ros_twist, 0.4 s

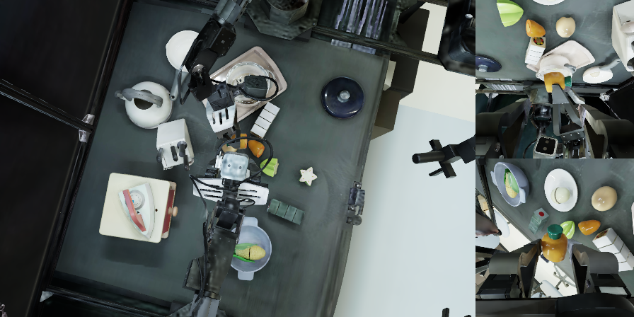R 30 -51 159, -51 44 -74, 28 -74 -62, 34. L 16 11 210, 8 -73 -68, 99 10 0, 59. Camera -11 87 1082, 3 -10 -99, -97 -25 0

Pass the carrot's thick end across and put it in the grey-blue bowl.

right_twist: {linear: {x: -0.009, y: 0.017, z: 0.010}, angular: {x: 0.14, y: 0.09, z: -0.18}}
right_gripper: {position: 0.000}
left_twist: {linear: {x: 0.000, y: 0.000, z: 0.000}, angular: {x: 0.00, y: 0.00, z: 0.00}}
left_gripper: {position: 0.060}
